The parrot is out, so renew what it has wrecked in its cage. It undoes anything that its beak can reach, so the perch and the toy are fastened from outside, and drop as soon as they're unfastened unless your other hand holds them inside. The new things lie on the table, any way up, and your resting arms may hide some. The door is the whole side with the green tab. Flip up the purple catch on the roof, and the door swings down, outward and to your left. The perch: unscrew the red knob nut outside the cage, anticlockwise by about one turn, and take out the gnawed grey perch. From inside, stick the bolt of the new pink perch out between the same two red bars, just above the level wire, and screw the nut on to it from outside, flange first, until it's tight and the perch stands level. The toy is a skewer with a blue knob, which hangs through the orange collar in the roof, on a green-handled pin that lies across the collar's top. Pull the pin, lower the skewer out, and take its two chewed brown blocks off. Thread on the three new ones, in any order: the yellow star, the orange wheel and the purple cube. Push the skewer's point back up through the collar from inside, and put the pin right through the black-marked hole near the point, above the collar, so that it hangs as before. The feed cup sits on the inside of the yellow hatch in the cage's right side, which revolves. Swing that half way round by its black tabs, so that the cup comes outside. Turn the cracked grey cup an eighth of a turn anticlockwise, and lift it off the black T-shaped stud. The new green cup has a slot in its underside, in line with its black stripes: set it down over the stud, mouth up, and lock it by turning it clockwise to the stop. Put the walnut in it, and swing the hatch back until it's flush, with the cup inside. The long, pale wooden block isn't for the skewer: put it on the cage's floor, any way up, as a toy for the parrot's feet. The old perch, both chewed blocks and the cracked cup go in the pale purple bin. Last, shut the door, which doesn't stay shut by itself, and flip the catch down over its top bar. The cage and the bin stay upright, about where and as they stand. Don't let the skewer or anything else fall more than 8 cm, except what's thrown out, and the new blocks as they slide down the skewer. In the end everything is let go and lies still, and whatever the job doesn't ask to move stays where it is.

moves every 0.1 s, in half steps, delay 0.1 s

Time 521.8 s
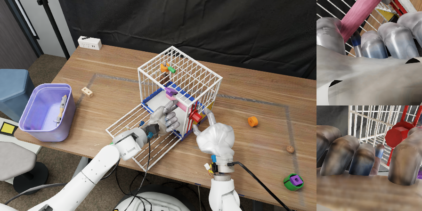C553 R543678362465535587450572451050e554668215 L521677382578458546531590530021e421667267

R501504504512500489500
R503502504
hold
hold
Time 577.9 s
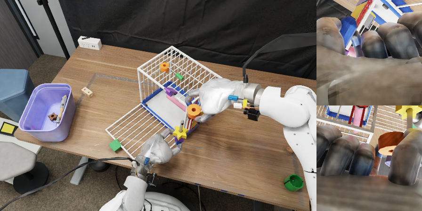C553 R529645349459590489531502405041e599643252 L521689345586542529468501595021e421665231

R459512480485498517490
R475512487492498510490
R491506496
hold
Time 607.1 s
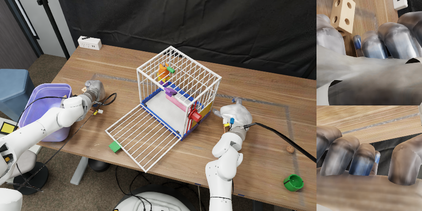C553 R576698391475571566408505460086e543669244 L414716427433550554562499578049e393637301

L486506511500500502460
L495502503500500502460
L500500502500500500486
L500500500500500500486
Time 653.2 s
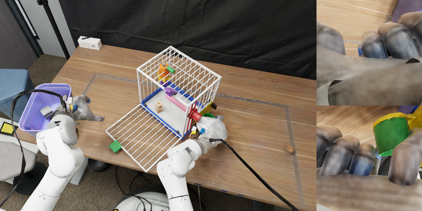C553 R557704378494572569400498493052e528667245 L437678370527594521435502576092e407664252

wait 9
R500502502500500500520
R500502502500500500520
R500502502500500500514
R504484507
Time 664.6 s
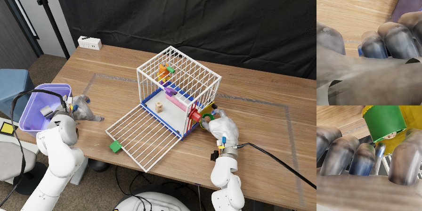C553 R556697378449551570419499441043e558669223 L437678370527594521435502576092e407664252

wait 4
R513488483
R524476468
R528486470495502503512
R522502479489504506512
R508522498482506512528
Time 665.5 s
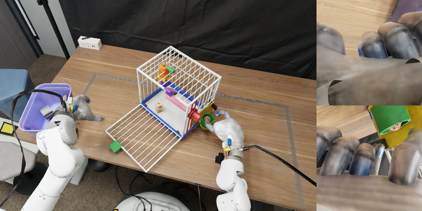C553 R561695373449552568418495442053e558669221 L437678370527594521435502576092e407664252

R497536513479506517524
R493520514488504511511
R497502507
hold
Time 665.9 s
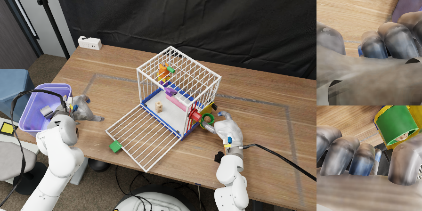C553 R561700375447554565417484446076e557669223 L437678370527594521435502576092e407664252

hold
hold
R484510501
R472520502
R469524496502498498500
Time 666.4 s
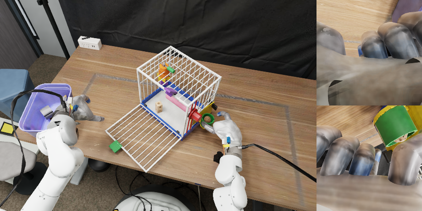C553 R558701375447554565417484446076e556669223 L437678370527594521435502576092e407664252

R472520492504496497500
R480516473505494495500
R487514458506494491500
R484516450506492491500
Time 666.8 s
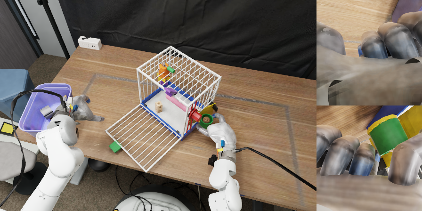C553 R554703371448554566418491443076e555669220 L437678370527594521435502576092e407664252

R476514454508492490500
R467512460508492490500
R460514465506492491500
R460514474507492492500
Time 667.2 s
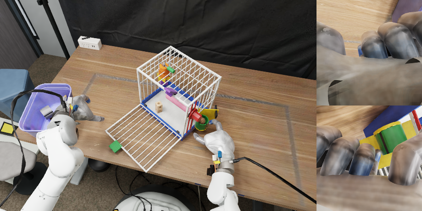C553 R549704364448554567421500438076e557668213 L437678370527594521435502576092e407664252

R463512481505492493500
R495502477
R524492470
R552492473493498508500
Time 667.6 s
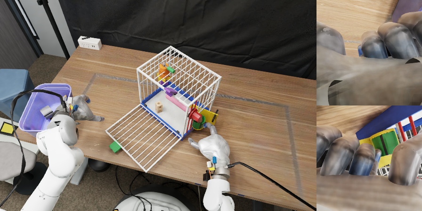C553 R547705360447554566424504436076e559666210 L437678370527594521435502576092e407664252

R561498479489494515500
R570494504483490518500
R576492523480488521500
R569480547480488521506
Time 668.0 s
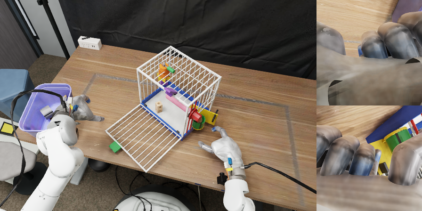C553 R557705359434552554430483431076e567664211 L437678370527594521435502576092e407664252

R559480559480488521506
R535484562484488520500
R520488557487488515500
R509494535493494508500
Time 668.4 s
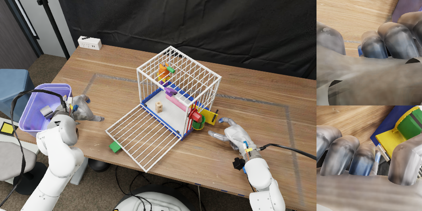C553 R564703369422548540441464428081e574664222 L437678370527594521435502576092e407664252

R507496515
hold
hold
hold
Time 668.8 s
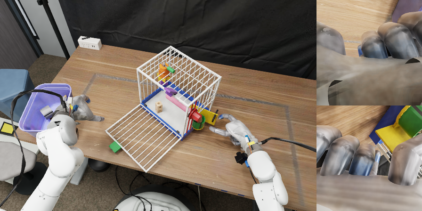C553 R565702371422548540441464428081e575664227 L437678370527594521435502576092e407664252

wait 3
R484512501
R468522505
R456516493
R457502480
R462498467501500504500
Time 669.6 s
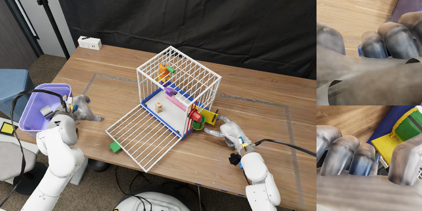C553 R558705370422548540441464428081e572665225 L437678370527594521435502576092e407664252

R465500458
R461500459499500504500
R456500466499502504500
R448498478
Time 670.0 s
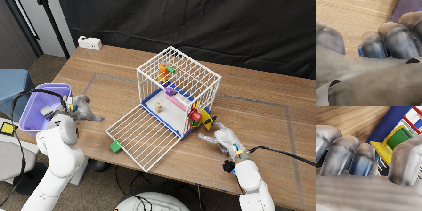C553 R551705363421545541441462429081e569666218 L437678370527594521435502576092e407664252

R442498486499500504500
R446498497
R454498505501500504500
R463498510
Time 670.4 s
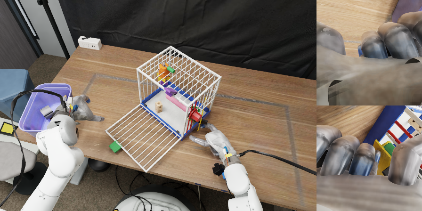C553 R542705362420544541441460429081e565667216 L437678370527594521435502576092e407664252

R470496512501498504500
R484496510
R493496506
R498498500
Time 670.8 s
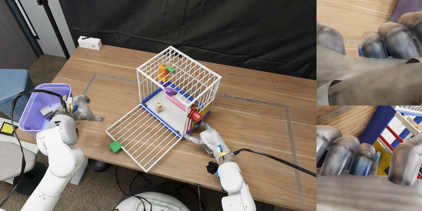C553 R538705363419543541442459429081e563667218 L437678370527594521435502576092e407664252

R498498500
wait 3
L502502500e500500498
L505506497500502498500e499500494
L513514495499506496500e498498488
L518520490497508496500e496498482
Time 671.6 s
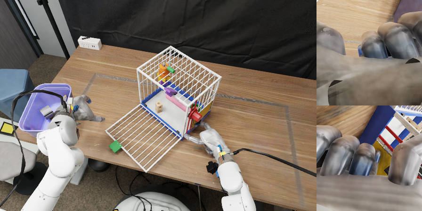C553 R538705363419542541443459429081e563667218 L439679369529594520437503577092e407664251

L524526487497510495500e495496477
L531530483498512492500e494494471
L536534478500512490500e493494465
L541536473500514488500e492492461
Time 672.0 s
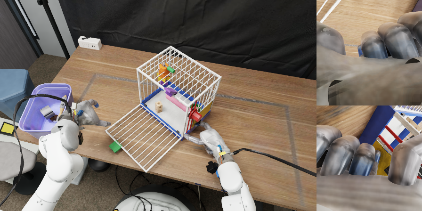C553 R538705363419542541443459429081e563667218 L446685367536592517444507582092e406663246

L546538468499514486500e491490459
L548534465498512482500e491488457
L553532460499510478500e491486455
L553526458501508475500e490484451
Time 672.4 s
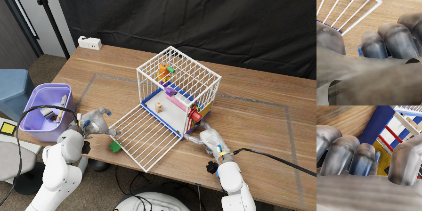C553 R538705363419542541443459429081e563667218 L458691361551585513454515587092e404661238

L550522455498506472500e489482449
L546514454498502470500e489480449
L538506455499496467500e489476449
L531502455499492465500e489474447
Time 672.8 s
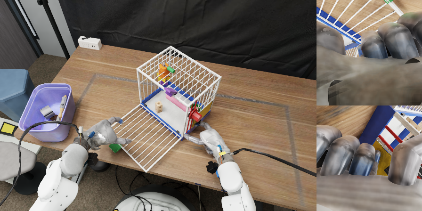C553 R538705363419542541443459429081e563667218 L469693352570571512460525588092e403657228

L522500457497488466500e489472449
L510498461495482466500e490472451
L499496465493478467500e490470453
L487496468491476467500e491468455
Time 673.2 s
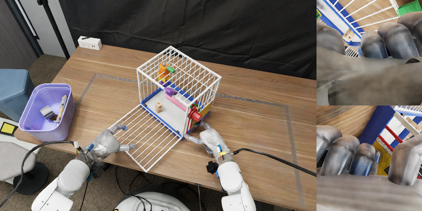C553 R538705363419542541443459429081e563667218 L473691345584550520458538582092e401652219

L477498470490472469500e491468457
L466504472488470472500e491468459
L462508473486470474500e492468461
L454514475485470479500e493470465
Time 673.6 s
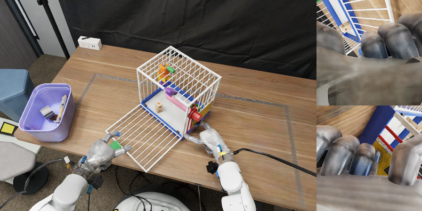C553 R538705363419542541443459429081e563667218 L467691341588533535452555569092e399646211

L454516475486470480500e493470469
L452518475487472484500e494472473
L456520474487474486500e495476477
L461520478488478490500e496478480
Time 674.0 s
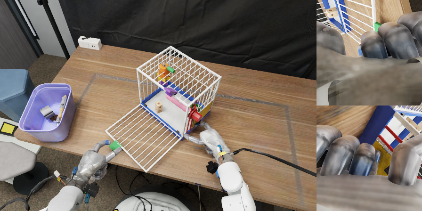C553 R538705363419542541443459429081e563667218 L458694336583526550448567552092e398641206

L469518480488482492500e497484484
L476512484491488496500e498488488
L486506491495492497500e498492492
L493502497e499496496
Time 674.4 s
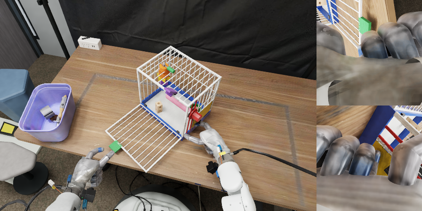C553 R538705363419542541443459429081e563667218 L453697333579526556446573543092e398639204

hold
hold
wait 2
R515494485 L509522504
R531488471 L520542510
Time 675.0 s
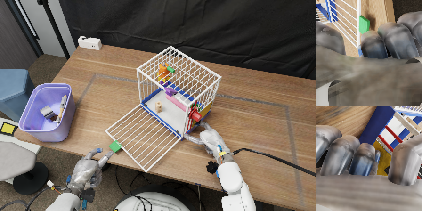C553 R538704363419542541443459428081e563667216 L454698333579526556446573542092e398640204

R539492463 L527552513500502500500
R539494463 L528548517
R524498477 L517528511
R510502490 L508508507
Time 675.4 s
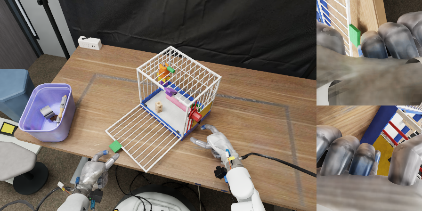C553 R545702357419542541443460429081e565665212 L458707335579526556446573542092e400644207

R501502496
R499504496
R500502498
R502502498
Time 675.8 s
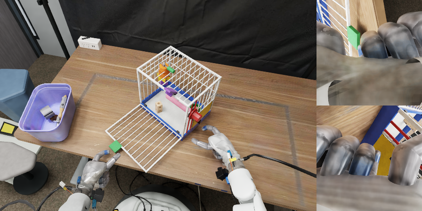C553 R545702356419542541443459429081e566665211 L458707336579526556446573543092e401645208

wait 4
R503480504505498495500 L500512498
R505462505510498488500 L498522498
R506444509513496485500 L500528498
R506440509515494485500 L500526502
R508438511515494485500 L513516512
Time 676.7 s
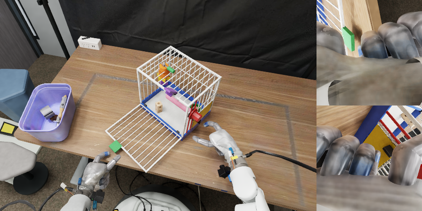C553 R546693358422547542442471424081e568664210 L458711336579526556446573543092e402647209

R508438511515494485500 L523506522
R505424515518494480500 L528498529
R506412519521492475500 L527498531
R502408520524492477500 L517476523504500499500
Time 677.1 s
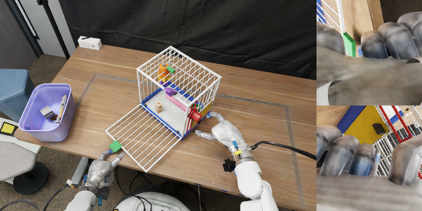C553 R547680360427552544443488419081e573662211 L462712340579526555446573543092e404650212

R502414520522492477500 L505456513507500496500
R498424519518492478500 L498434509509502496489
R496430519518492478500 L493422506509504496489
R492436520516492480495 L496416511511504496490
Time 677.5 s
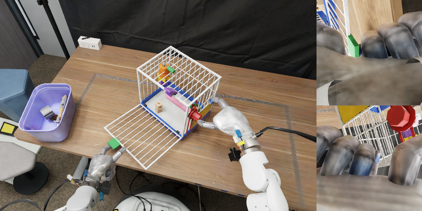C553 R547665363433558547447508415081e578660215 L463701343580520556449572547083e403650212

R492440522514492481495 L499416513511502496494
R487442525514492479500 L504418520511502496491
R483446528516492476500 L509418523511502494494
R476448532515490474500 L514420530511502494491
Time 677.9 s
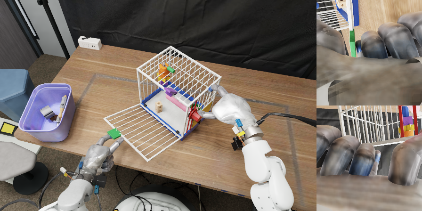C553 R545655368440563550454524414079e583659222 L464685346582513556453570553070e401649213

R472452534513488475500 L518420535511502496493
R467456539513488473495 L523424542511502496491
R466460544512488469495 L526426548511502496494
R455460548511486465500 L533430550511502494492
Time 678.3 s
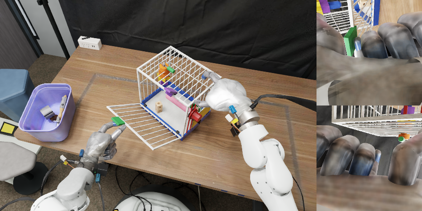C553 R540647375450570551468539414074e588656233 L468672353583507555456568558056e403653219

R448458556512486461500 L538430553513502493494
R431458561513482454500 L542436555513502493491
R419458564512480449500 L542442557511502494493
R427468544510484459500 L545450560509502494492
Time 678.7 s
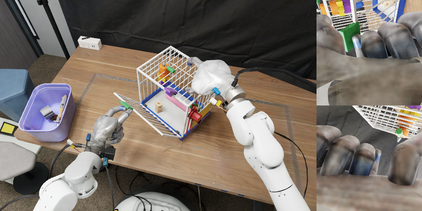C553 R528640387469580552492552415074e592651250 L476661363584500554459565564042e408660230

R438478525506488472500 L548452564511502494495
R465496509501494487500 L550456565511502494492
R486496503 L550464565511502494494
L550470563511502494490
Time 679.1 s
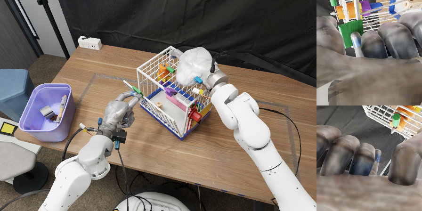C553 R520638390476582553503555416074e591647261 L485653375585493553462563568030e414666244

L549476559509504494492
L538484543505504495500
L525488530505500497500
L516492519
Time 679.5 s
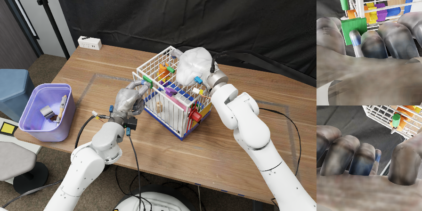C553 R521638390476582553503555416074e591647261 L492650384585488551465560572021e420668253

L515496513
L506498509
L501500504
hold
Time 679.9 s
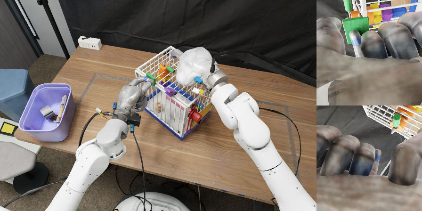C553 R521637390476582553503555417074e591648261 L494649386585487551466560572021e421668256

hold
R495502495 L502500502
R490502490 L503500504
R479508480 L503500504
R474516475
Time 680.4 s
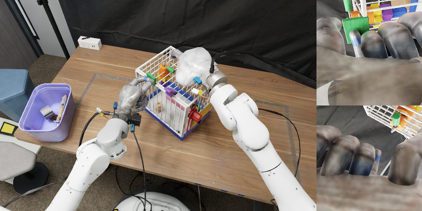C553 R519637388477581554503556417074e591648260 L494649387585487551466560572021e422668256

R472520473
R474520473
R477522476
R479526478
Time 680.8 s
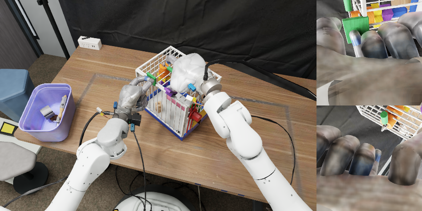C553 R515640384477581554503556417074e590651257 L494649387585487551466560572021e422668256

R482524483
R487522486
R490518490
R492518491
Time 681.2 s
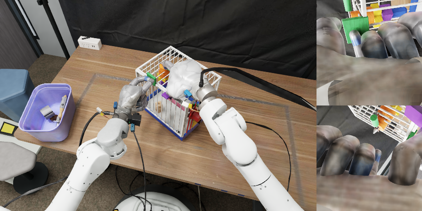C553 R513644382477581553503555417074e589652255 L494649387585487551466560572021e422668256

R494500493
R495484495
R497472496
R500466500
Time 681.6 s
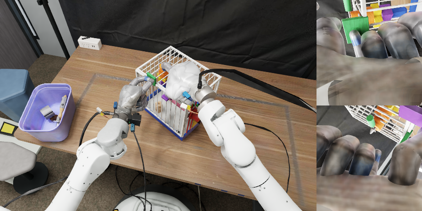C553 R512643381476582553503555416074e589652255 L494649387585487551466560572021e422668256

R500478500
R500490500
hold
hold
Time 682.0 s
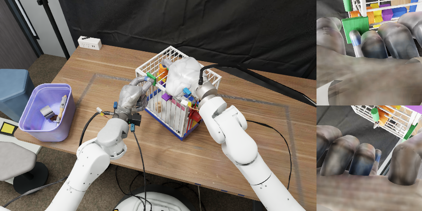C553 R512640381476581553503555417074e590651256 L494649387585487551466560572021e421668255

R511488483 L483500487
R520478469 L466500476
R539464451 L440502478500502500523
R550456436 L423502483500502500523
R546458446 L425502491502498502526
